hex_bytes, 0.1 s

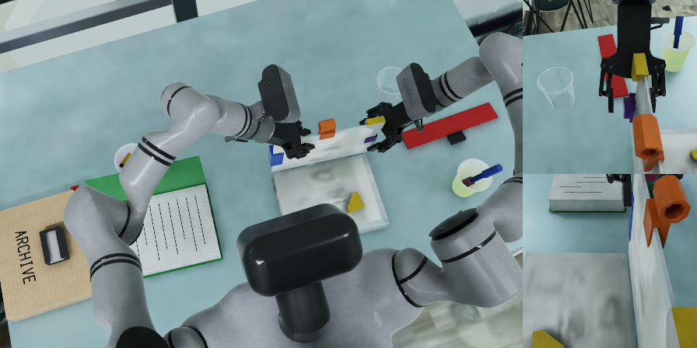R 230 1065 498, -57 82 -8, -21 -5 98, 55. L 85 995 454, 62 77 18, 22 5 -97, 27. Camera 1194, 0 93 36, 100 0 0

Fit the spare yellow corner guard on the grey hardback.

8008008008008008001F0800800800800800800921
